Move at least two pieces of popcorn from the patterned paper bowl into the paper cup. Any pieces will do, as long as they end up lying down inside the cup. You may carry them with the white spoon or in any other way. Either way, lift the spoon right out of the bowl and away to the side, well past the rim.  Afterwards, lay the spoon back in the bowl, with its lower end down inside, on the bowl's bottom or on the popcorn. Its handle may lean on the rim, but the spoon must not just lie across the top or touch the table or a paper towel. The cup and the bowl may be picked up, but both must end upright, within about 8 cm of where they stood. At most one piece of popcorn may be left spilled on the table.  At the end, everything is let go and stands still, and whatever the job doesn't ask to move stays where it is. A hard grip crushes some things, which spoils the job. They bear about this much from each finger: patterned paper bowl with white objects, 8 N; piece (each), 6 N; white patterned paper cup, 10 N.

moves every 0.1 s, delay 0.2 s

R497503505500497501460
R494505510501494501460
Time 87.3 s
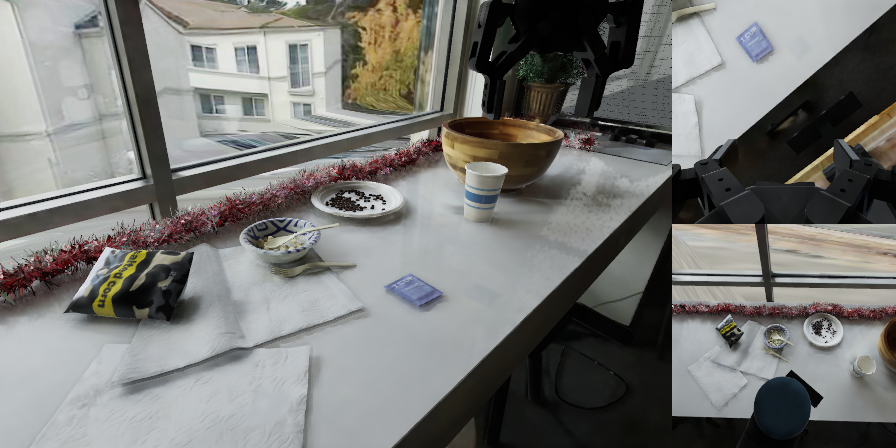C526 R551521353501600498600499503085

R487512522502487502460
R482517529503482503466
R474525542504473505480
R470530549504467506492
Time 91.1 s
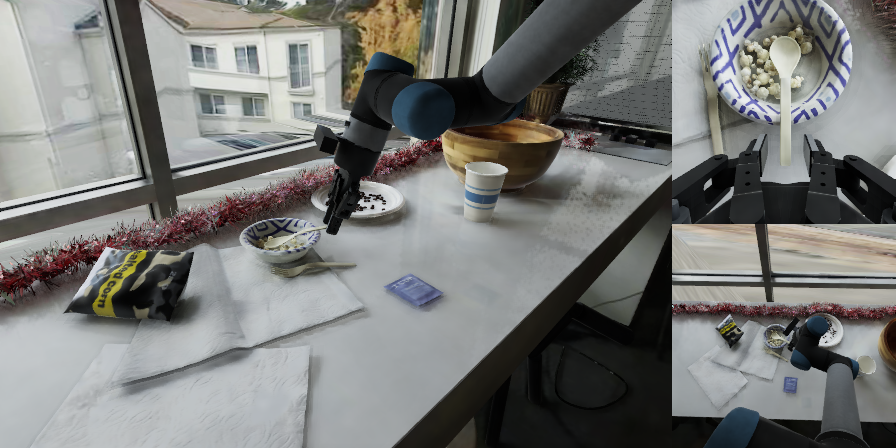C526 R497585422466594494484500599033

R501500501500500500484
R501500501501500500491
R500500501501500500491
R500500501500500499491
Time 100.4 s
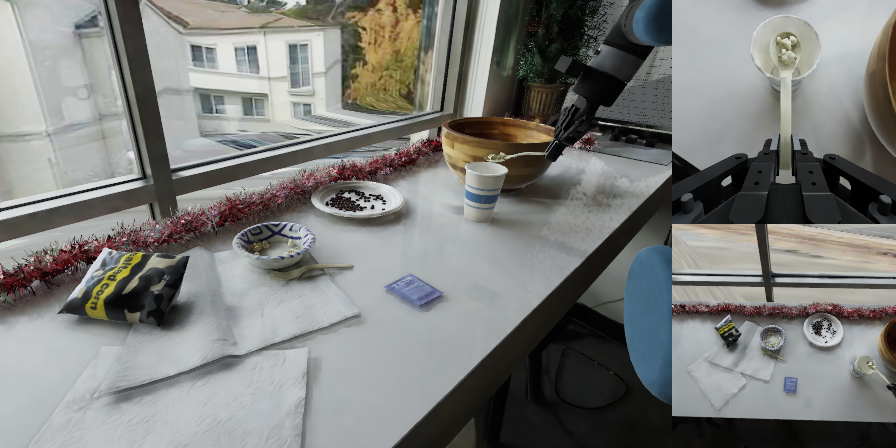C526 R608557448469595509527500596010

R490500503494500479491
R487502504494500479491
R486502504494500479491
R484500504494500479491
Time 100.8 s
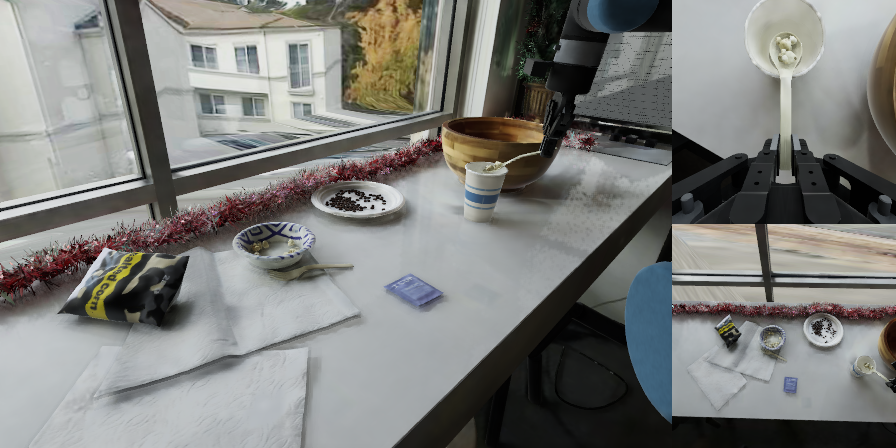C526 R606556449495600501527500596010

R484498504494500480491
R482497504494500480491
R481496505494500479491
R483497504495500483491
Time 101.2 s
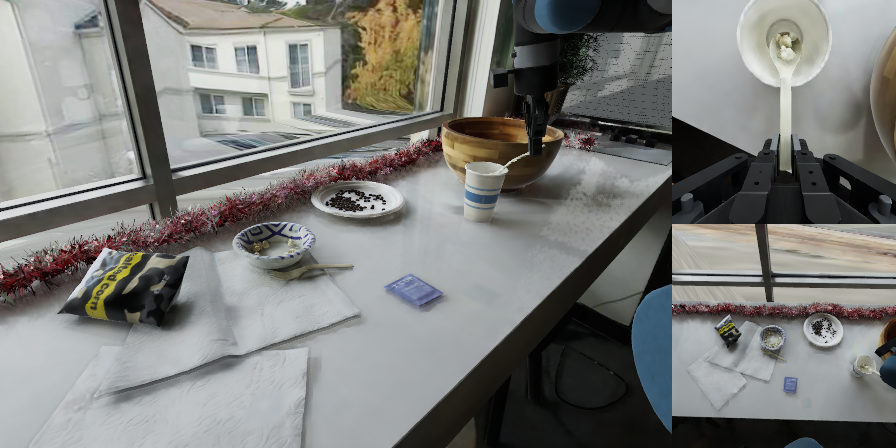C526 R601556451521598494527500596010

R486498503496500486491
R493500501498500494491
R496500501499500497491
hold
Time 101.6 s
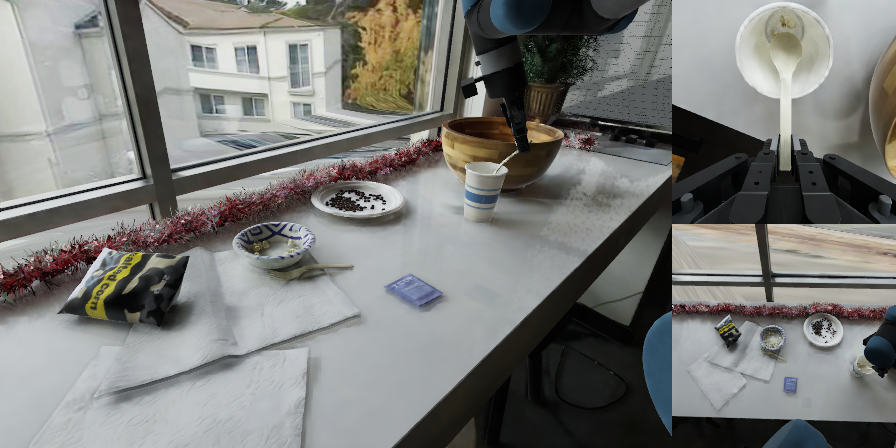C526 R596555452541591489527500596010

hold
hold
hold
R500495499500499501491
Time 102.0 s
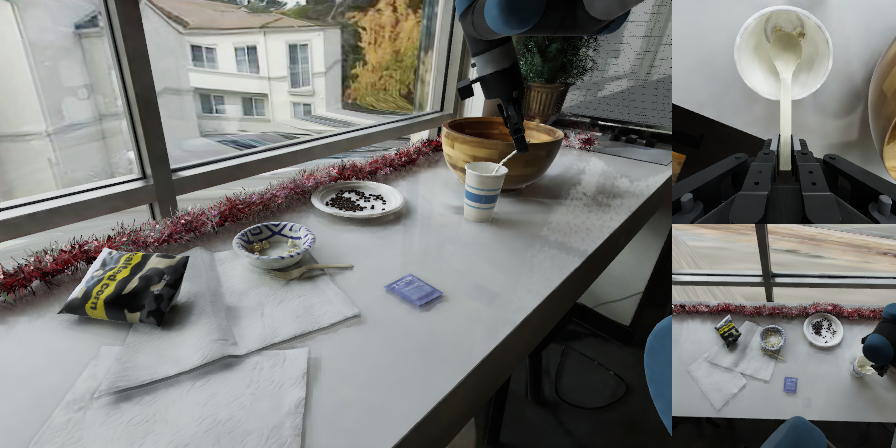C526 R595555452542590489527500596010

R502490498501499503491
R506475498502500506491
R509464497503500509491
R507453495503500512491
R504449493504499514491
R479466487504497514491
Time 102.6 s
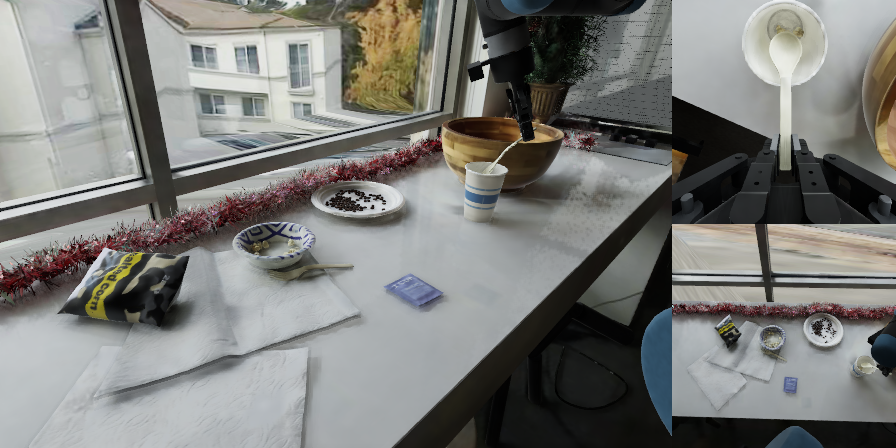C526 R597547451534593490526500596010

R457486481504494513491
R438504477503492512491
R436506477503492512491
R435509477502492511491
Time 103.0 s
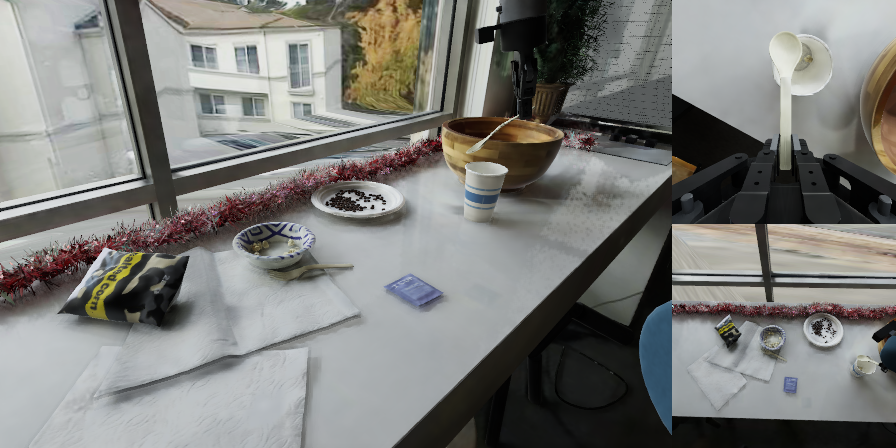C526 R588537446518598495522501598010

R434512477502492510491
R434516478501492509491
R433520478501493509491
R433523478501493508491
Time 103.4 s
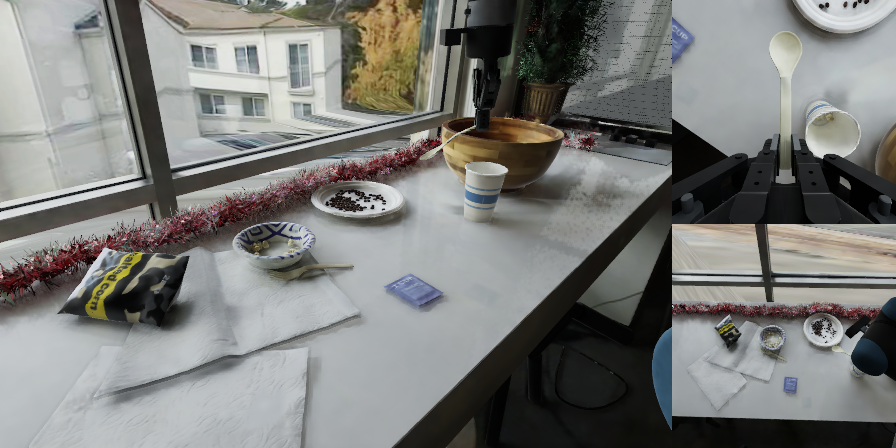C526 R565541438505600498512501599010

R432526478500493507491
R432527479500492507491
R432528479499492507491
R432528479500492508491
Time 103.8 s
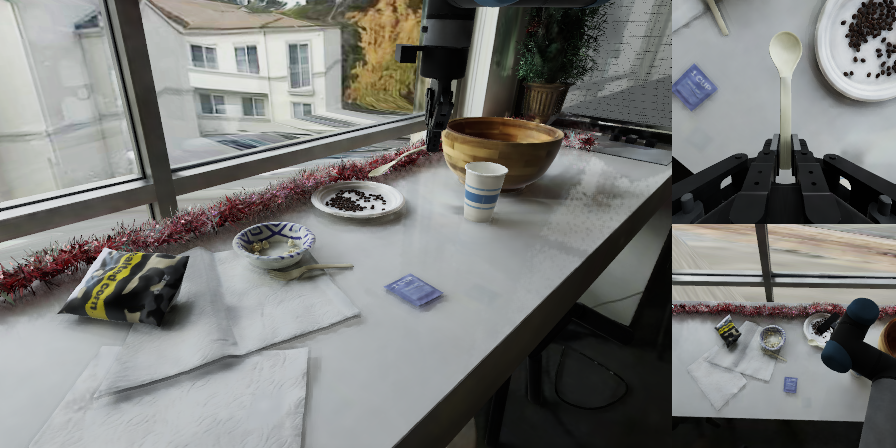C526 R541549430496600499503501600010

R432529479500493507491
R431529479500493508491
R432529480499493507491
R442530482499493507491
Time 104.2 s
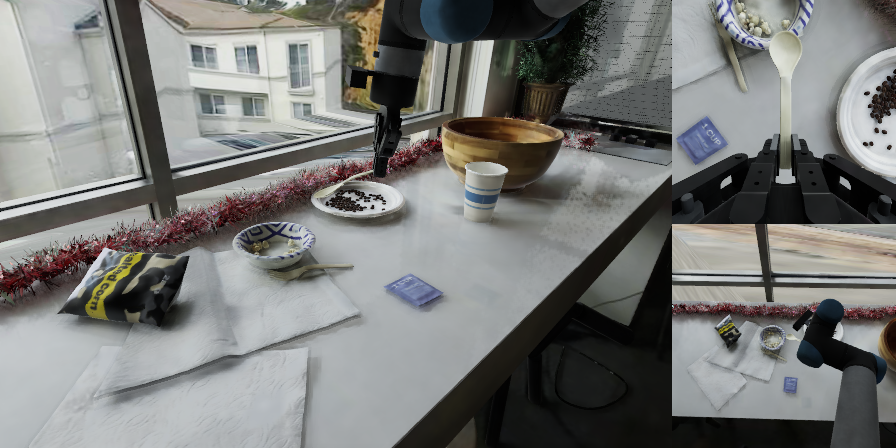C526 R516559423486599499493500600010

R453531486499495507491
R475528492499497506491
R490525496499499505491
R500515498
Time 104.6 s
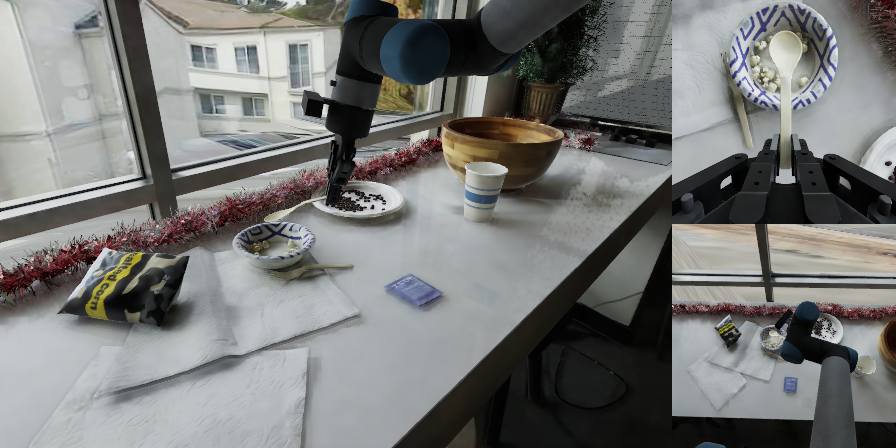C526 R497569417478597497485500599010

R501508499
R500502499
R501502499
R500502499
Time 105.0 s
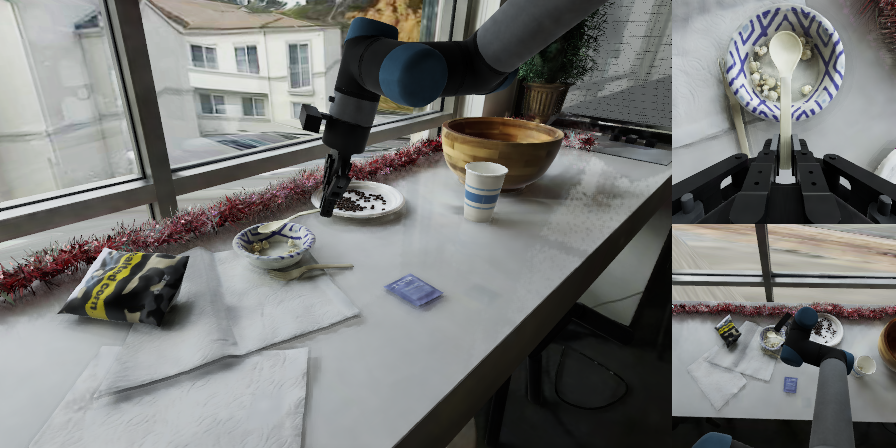C526 R496574416475597496485500599010

R500502499
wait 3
R500505500
R500509500501499500491
R499517500503499500491
R499522500504498499491
R499521499503499499491
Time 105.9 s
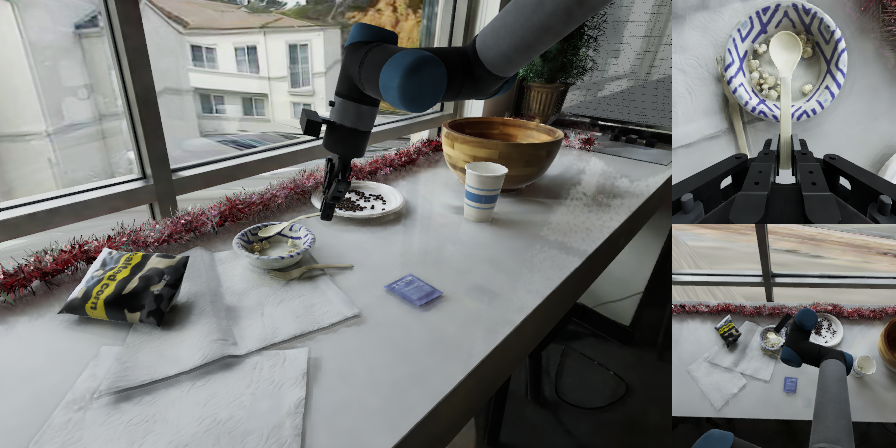C526 R496576416475597496484500599010

R500516499
R500511499
R500511500
R500507500
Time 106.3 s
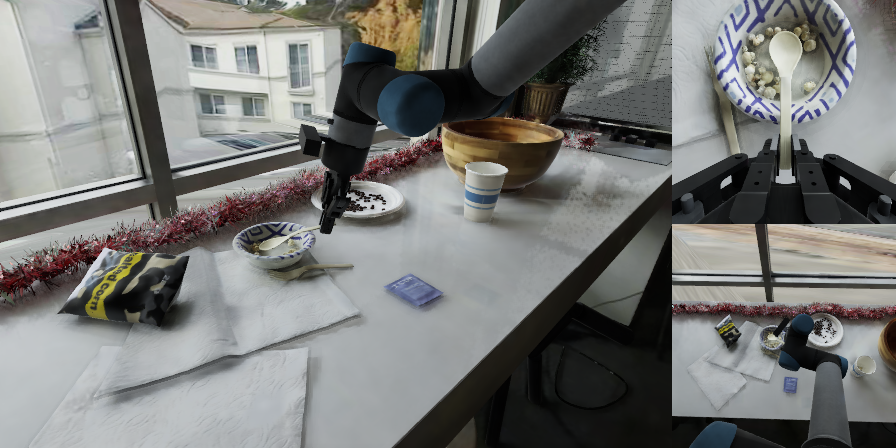C526 R495583416475597499483497599010

R500503499
hold
hold
hold
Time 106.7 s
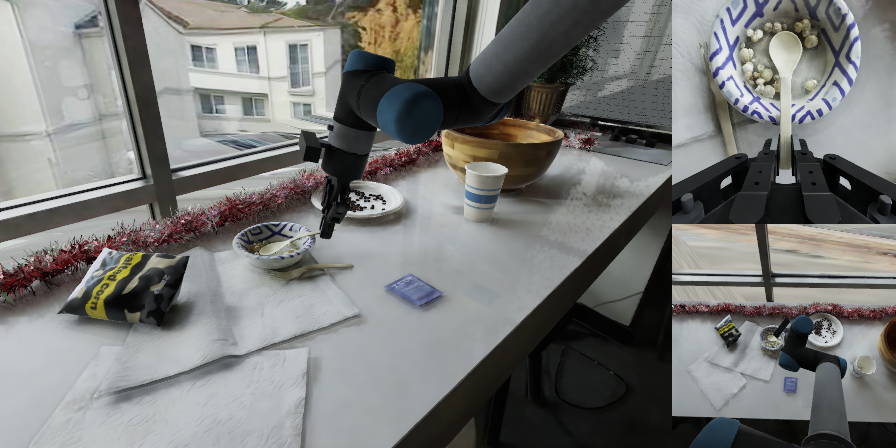C526 R495585416475597499483497599010

hold
R500500500500500500540
R500499500500500500540
R501498500500500500540
R501497500500500500540
R502492501500500500540
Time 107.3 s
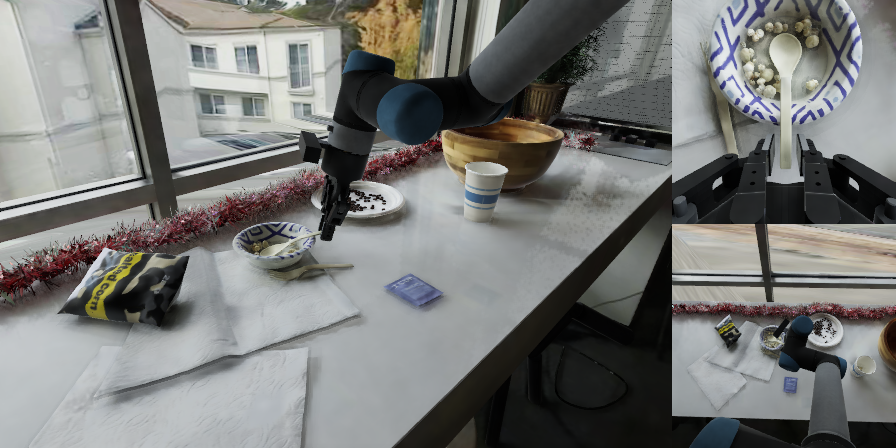C526 R495585416475597499483497599027

R503487501500500500540
R506472502500500500528
R507461502501500500517
R506452503501500500505
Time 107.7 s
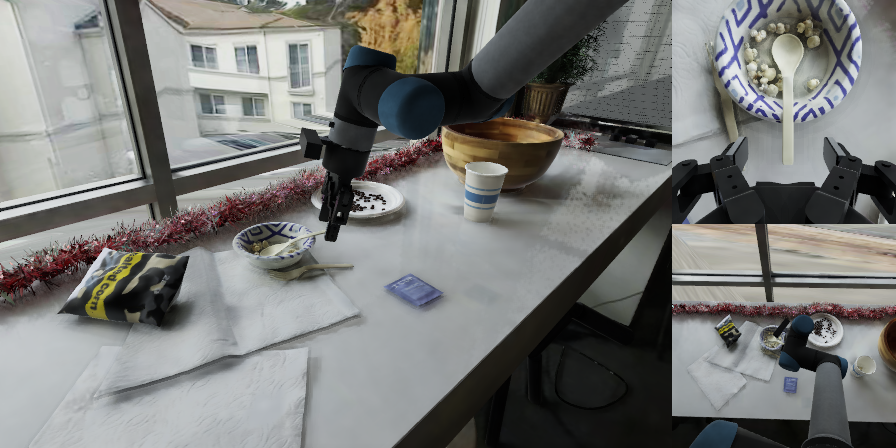C526 R496582416476597498483498599074

R504451503
R503461503
R502472503
R501486503
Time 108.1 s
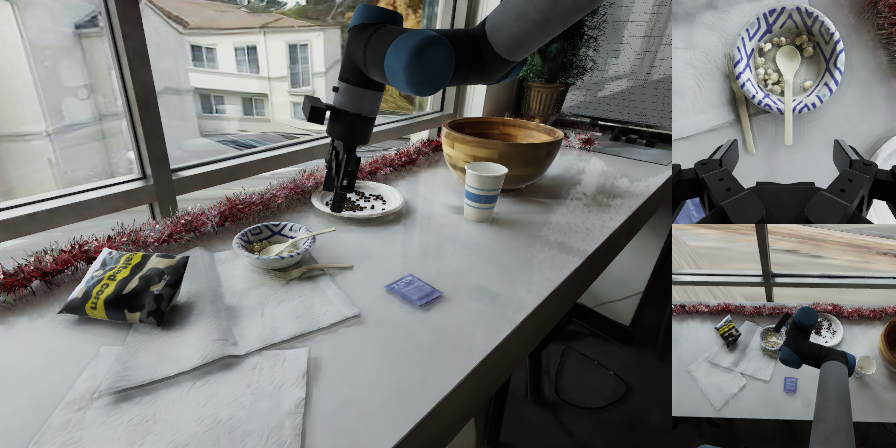C526 R498568416476597498483498599085

R500492504
R500496503
R500496503
R500496503
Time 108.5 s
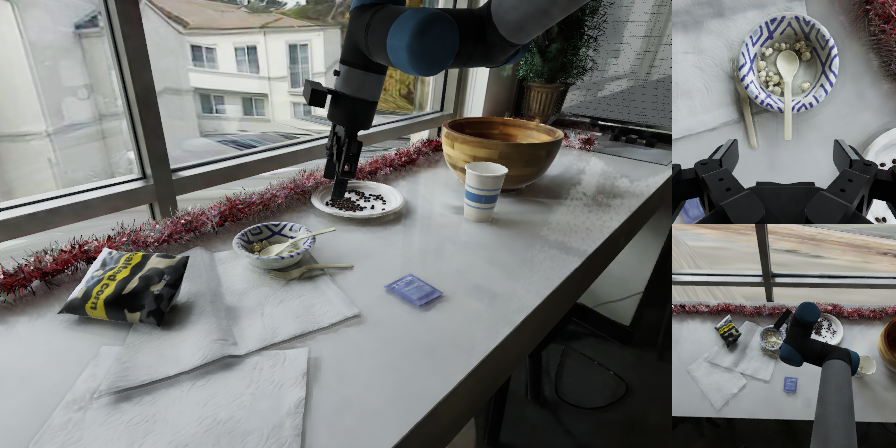C526 R498564416476597498483498599085

R500496503
R500497502
R500498501
hold
hold
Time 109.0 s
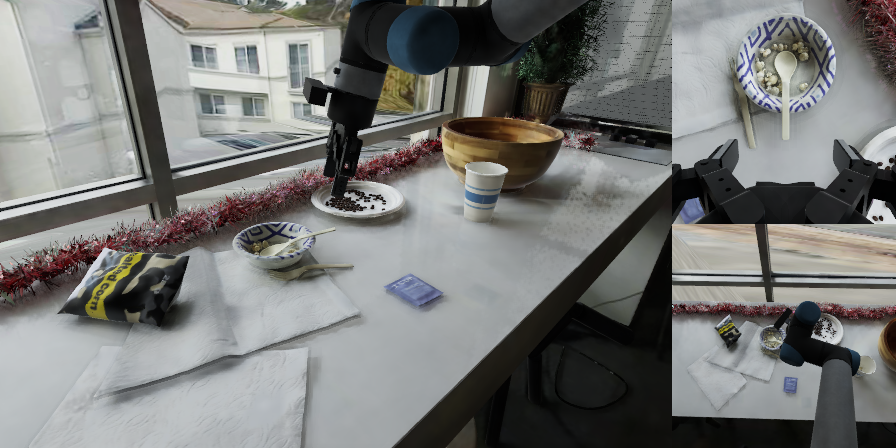C526 R498563416476597499483497599085

hold
hold
hold
hold
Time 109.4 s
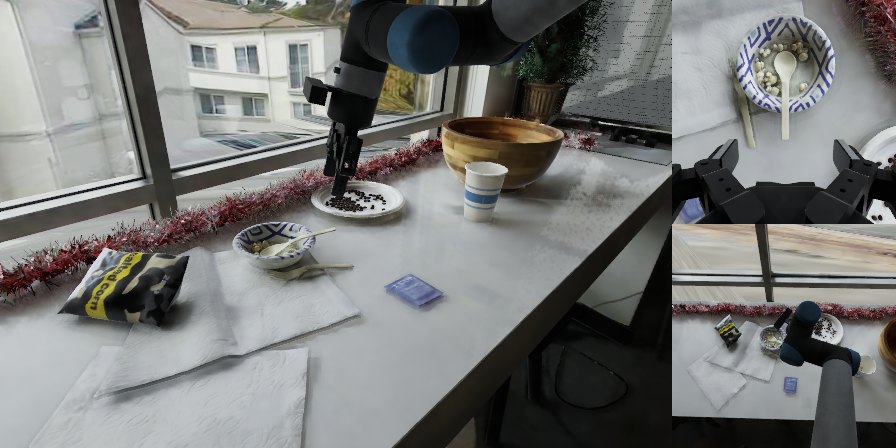C526 R498563416476597499483497599085

hold
hold
hold
hold
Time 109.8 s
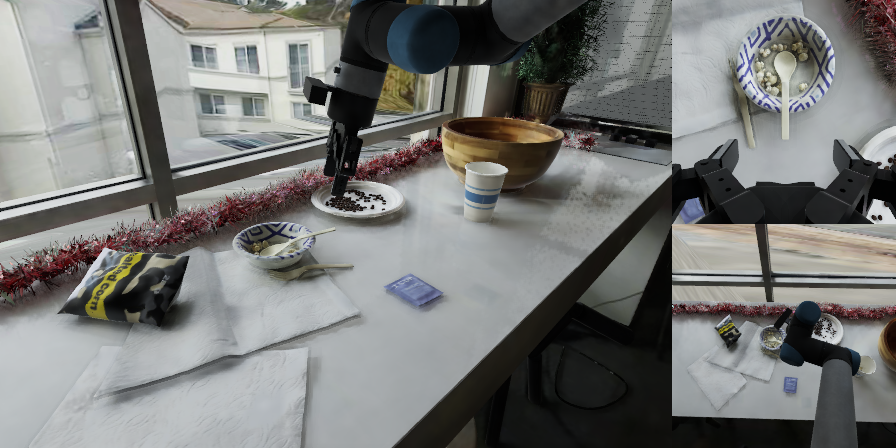C526 R498563416476597499483497599085

hold
hold
hold
hold
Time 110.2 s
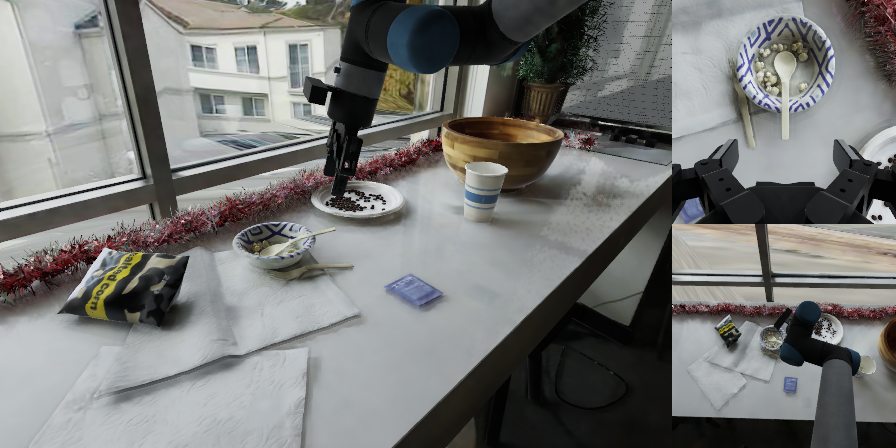C526 R498563416476597499483497599085

done
